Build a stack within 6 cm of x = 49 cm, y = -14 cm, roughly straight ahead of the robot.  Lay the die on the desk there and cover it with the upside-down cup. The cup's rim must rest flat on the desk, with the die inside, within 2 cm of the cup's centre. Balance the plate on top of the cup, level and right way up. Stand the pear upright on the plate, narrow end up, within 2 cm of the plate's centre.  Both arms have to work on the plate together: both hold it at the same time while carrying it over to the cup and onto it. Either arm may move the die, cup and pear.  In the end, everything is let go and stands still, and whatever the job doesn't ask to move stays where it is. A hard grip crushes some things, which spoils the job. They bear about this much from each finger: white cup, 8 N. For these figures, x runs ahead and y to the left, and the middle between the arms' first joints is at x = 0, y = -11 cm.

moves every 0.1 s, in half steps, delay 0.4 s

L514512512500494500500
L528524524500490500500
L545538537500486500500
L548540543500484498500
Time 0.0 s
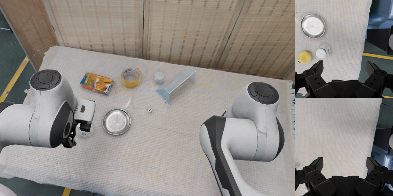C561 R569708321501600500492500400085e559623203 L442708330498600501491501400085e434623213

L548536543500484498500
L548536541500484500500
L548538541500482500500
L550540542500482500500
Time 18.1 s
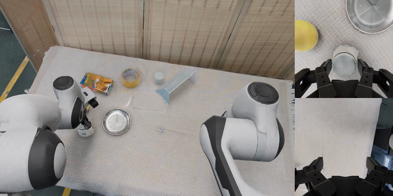C561 R569708321501600500492500400085e559623203 L432765364500600500568500427053e435621280

L500506502
L501502504
hold
hold
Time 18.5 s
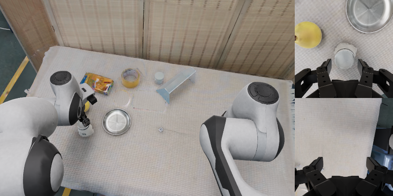C561 R569708321501600500492500400085e559623203 L432759363500600499568500427053e435620275

hold
hold
L502506498
L502512498
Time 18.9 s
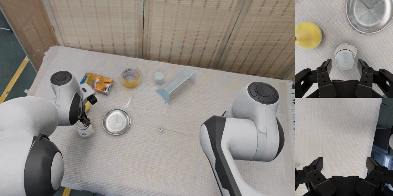C561 R569708321501600500492500400085e559623203 L432759364500600500568500427053e435620276

L502514500
L500516502
L500514502
L500514502
L500514502
L500514502
L500510502
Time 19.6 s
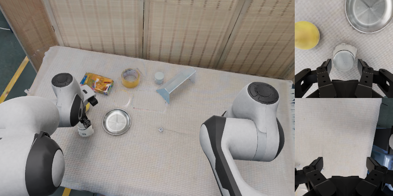C561 R569708321501600500492500400085e559623203 L432762363500600499568500427053e435621278

L500510502
L500512502
L498514502
L498514502
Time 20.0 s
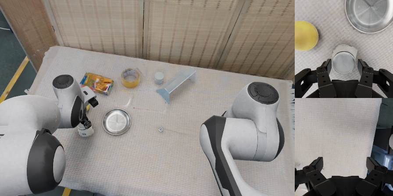C561 R569708321501600500492500400085e559623203 L432764363500600499568500427053e435621280

L500510500
L500512500
L502512500
L502512500
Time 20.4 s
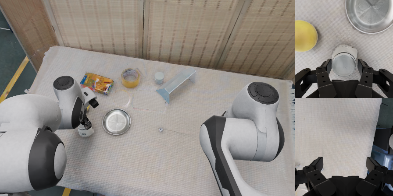C561 R569708321501600500492500400085e559623203 L432766364500600500568500427053e435622282

L502512500
L500500500
hold
hold
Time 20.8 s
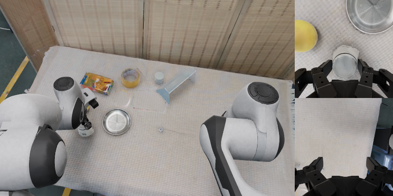C561 R569708321501600500492500400085e559623203 L432767364500600500568500427053e435622282

hold
hold
hold
L500500500500500500517
L500496500500500500517
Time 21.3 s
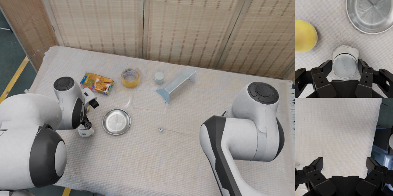C561 R569708321501600500492500400085e559623203 L432767364500600500568500427053e435623283

L500494500500500500513
L500492500
L500494500500492500500
L500498500500482500500
L500498500500472500500
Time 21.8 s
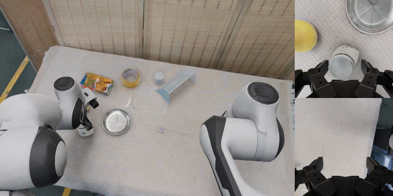C561 R569708321501600500492500400085e559623203 L432767364500600500568500427070e435622282

L500498500500466500500
L500500502502464500500
L500500502502464500500
L500500502502464500500
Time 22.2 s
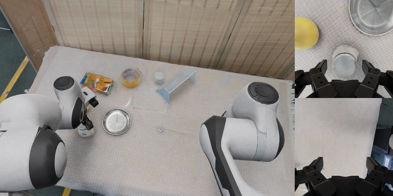C561 R569708321501600500492500400085e559623203 L432766363500600499577500436070e435622282

L500500500500464500500
L500500502500464500500
L500500502500464500500
L500500502500472500500
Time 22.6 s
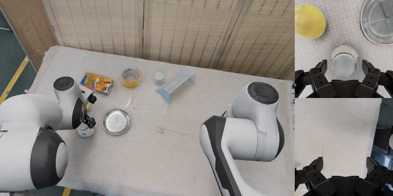C561 R569708321501600500492500400085e559623203 L432766363500600500591500459070e435622282

L501500504500478500500
L500500502500488500500
hold
hold
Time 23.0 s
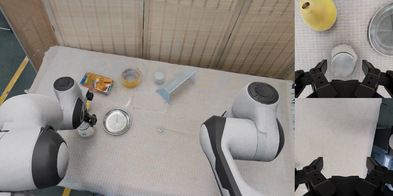C561 R569708321501600500492500400085e559623203 L432767363500600499598500482070e436622282

hold
hold
hold
hold
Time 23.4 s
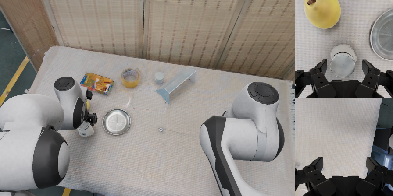C561 R569708321501600500492500400085e559623203 L432767364500600499599500488070e436622282

hold
hold
L498498500
L494496501
L494496501500500500485
L498498500500500500485
L500500500500500500489
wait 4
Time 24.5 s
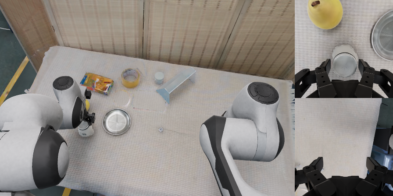C561 R569708321501600500492500400085e559623203 L431766364500600500599500488055e436622282

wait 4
L500502500
L500506500
L500508500
L500510500
L500508500
L500508500
L500508502
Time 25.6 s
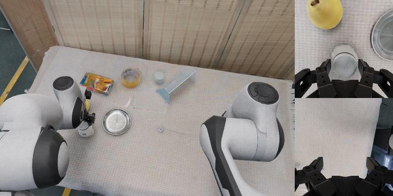C561 R569708321501600500492500400085e559623203 L431767364500600499599500488055e436622282

L500508502
L500506502
L500506502
L500506502
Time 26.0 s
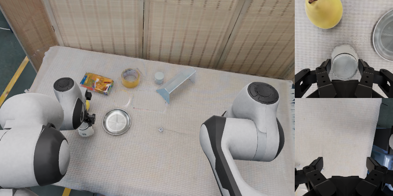C561 R569708321501600500492500400085e559623203 L431769363499600499599500488055e436623284

L500508502
L500506502
L500506502
L500506502
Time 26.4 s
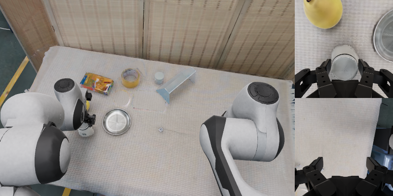C561 R569708321501600500492500400085e559623203 L431770363499600499599500488055e436624285

L500508502
L500508502
L500506502
L500506502
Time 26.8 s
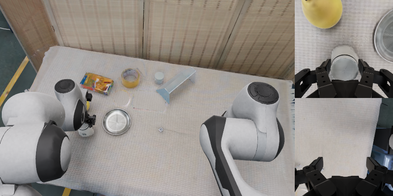C561 R569708321501600500492500400085e559623203 L431771363499600499599500488055e436624286

L500508502
L500510502
L500510502
L500500500
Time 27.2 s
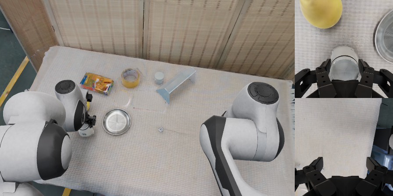C561 R569708321501600500492500400085e559623203 L431772363499600499599500488055e436625287

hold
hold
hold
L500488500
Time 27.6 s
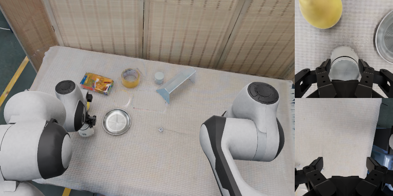C561 R569708321501600500492500400085e559623203 L431772364500600500599500488055e436624286

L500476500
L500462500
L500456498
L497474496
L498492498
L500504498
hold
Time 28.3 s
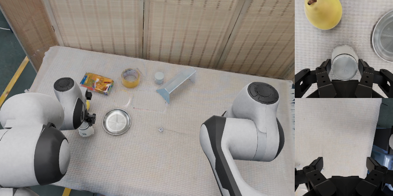C561 R569708321501600500492500400085e559623203 L432766364500600500599500488055e436623283

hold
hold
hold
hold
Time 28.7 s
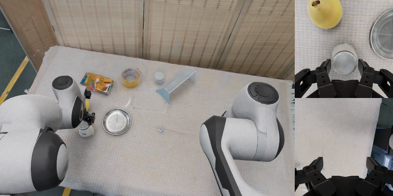C561 R569708321501600500492500400085e559623203 L432765363500600499599500488055e436622281

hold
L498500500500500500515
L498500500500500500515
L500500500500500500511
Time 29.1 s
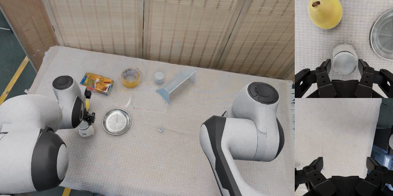C561 R569708321501600500492500400085e559623203 L432765363500600500599500488055e436622281

hold
hold
hold
hold
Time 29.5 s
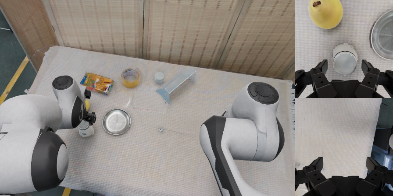C561 R569708321501600500492500400085e559623203 L431765363500600500599500488071e436622281

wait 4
L500502500500490500500
L500502500500482500500
L500504500500474500500
L500504500500466500500
L500506500500462500500
L502506500500464500500
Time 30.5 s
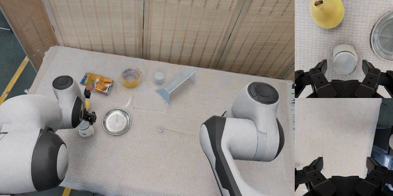C561 R569708321501600500492500400085e559623203 L431765363500600500600500495071e436622281

L502506500500464500500
L502506500500462500500
L500504500502470500500
L500504500502478500500
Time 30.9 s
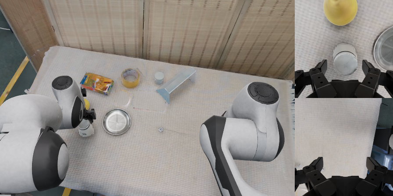C561 R569708321501600500492500400085e559623203 L431765363500600499598500521071e436622281

L502504500500488500500
hold
hold
hold
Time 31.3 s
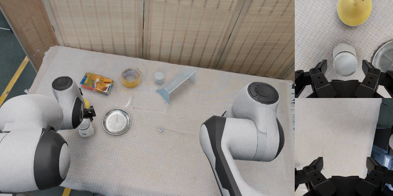C561 R569708321501600500492500400085e559623203 L431766363500600500590500543071e437622281

hold
hold
hold
hold
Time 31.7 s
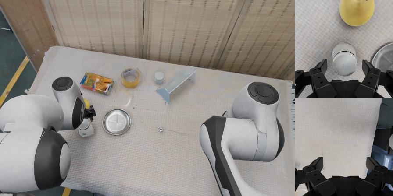C561 R569708321501600500492500400085e559623203 L431766363500600500590500544071e437622282

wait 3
L500500500500500500483
L500500500500500500483
L500500500500500500487
hold
hold
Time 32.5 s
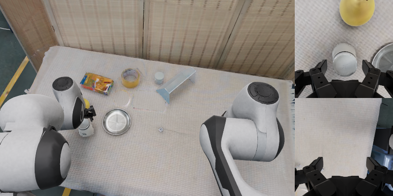C561 R569708321501600500492500400085e559623203 L431766363500600500590500544066e437622282

hold
hold
hold
hold
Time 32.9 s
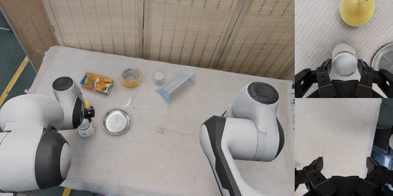C561 R569708321501600500492500400085e559623203 L431766363500600499590500544053e437622282

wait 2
L500502500
L500506500
L500508500
L500508502
L500508502
L500508502
L500508502
L502508502
L502508500
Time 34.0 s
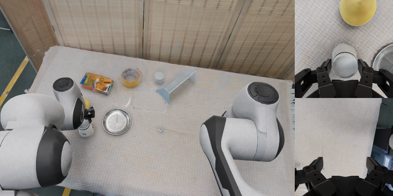C561 R569708321501600500492500400085e559623203 L431768363499600499590501544053e437623283

L502508500
L502508500
L502508500
L502508500
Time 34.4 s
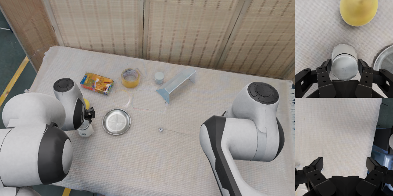C561 R569708321501600500492500400085e559623203 L431770363499600499590501544053e437623284

L502510500
L500500500
hold
hold
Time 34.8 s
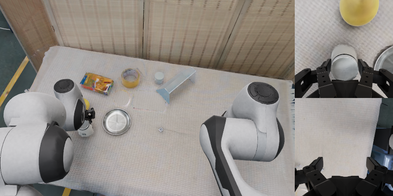C561 R569708321501600500492500400085e559623203 L431770363499600499590501544053e437624285

hold
L500486500
L500472500
L500476498
L499490496
L499506496
hold
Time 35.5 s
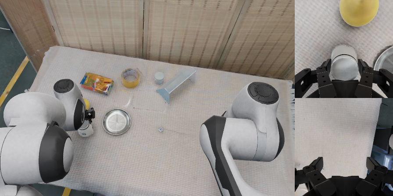C561 R569708321501600500492500400085e559623203 L431768364500600500590500544053e437623284

hold
hold
L514484502
L529470501
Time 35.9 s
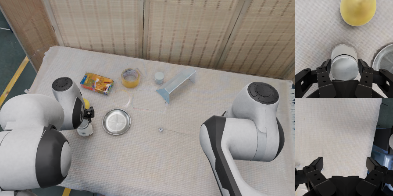C561 R569708321501600500492500400085e559623203 L431767363500600499590500544053e437622282

L553466499
L564478497
L570490496
L570494496
L569492498
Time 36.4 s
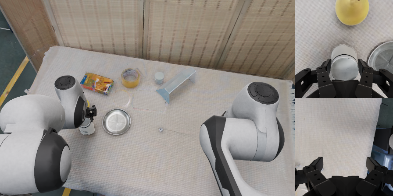C561 R569708321501600500492500400085e559623203 L436762364500600500590500544053e438621280

L569494498
L542498499
L542500499
L551502501
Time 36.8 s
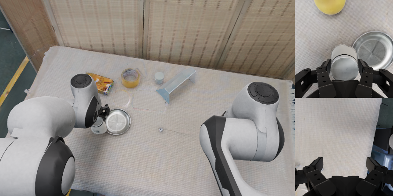C561 R569708321501600500492500400085e559623203 L451761363500600500590500544053e441621278

L577500501
L551500499
L539500501
L547500502
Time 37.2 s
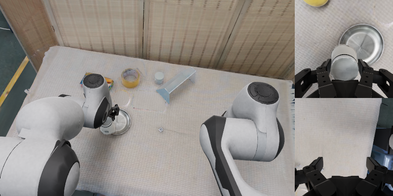C561 R569708321501600500492500400085e559623203 L462761363500600500590500544053e443621278

L577500499
L579502499
L565500501
L555500503
